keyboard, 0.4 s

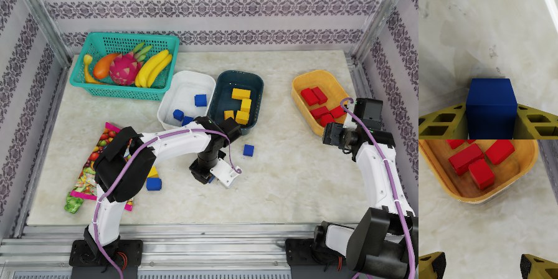R 377 812 467, 13 83 54, 97 0 -24, 59. L -17 924 402, -2 100 -2, -57 -3 -82, 31. Camera 953, -1 87 49, 100 1 0

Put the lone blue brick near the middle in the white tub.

L> a4 r61 w49 i2 q11 l7 x31
